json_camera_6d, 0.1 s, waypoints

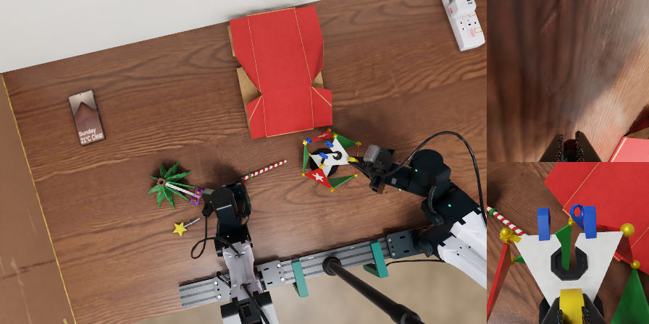R 281 -2 881, -77 -31 55, 44 -89 12, 10. L -13 62 1020, 12 -58 81, -26 -80 -54, 8. Camera 1043, 0 -13 -99
{"right": {"position": [0.281, -0.002, 0.881], "rotation": [-0.452, -0.333, -0.828, 0.442, -0.889, 0.116], "gripper": 0.010}, "left": {"position": [-0.013, 0.062, 1.020], "rotation": [-0.959, 0.146, 0.245, -0.260, -0.803, -0.536], "gripper": 0.008}}

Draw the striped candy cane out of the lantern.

{"right": {"position": [0.281, -0.002, 0.881], "rotation": [-0.455, -0.337, -0.824, 0.445, -0.888, 0.117], "gripper": 0.000}, "left": {"position": [-0.006, 0.063, 1.023], "rotation": [-0.946, 0.146, 0.291, -0.282, -0.814, -0.508], "gripper": 0.000}}
